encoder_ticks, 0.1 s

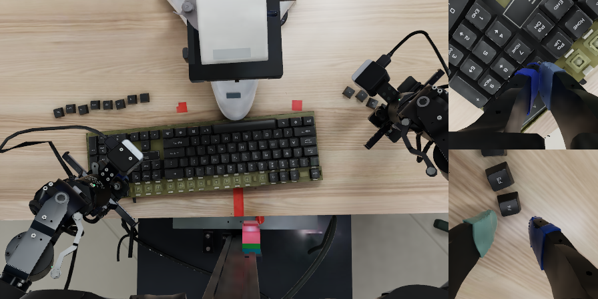R joints 26 51 -55 73 36 17 -41, 276 -273 36, 20 -5 -98, 71 -68 18, 26. L joints 19 -50 17 102 -26 -17 43, 154 211 40, 19 -19 -96, -71 -70 -1, 0. Camera 147 -7 853, 7 4 -100, -1 -100 -4
2347,2631,1425,2874,2453,2240,1583,26,2265,1479,2247,3208,1758,1854,2543,0

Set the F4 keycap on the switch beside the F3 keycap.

2348,2631,1425,2873,2453,2241,1584,26,2265,1479,2247,3208,1758,1854,2543,0
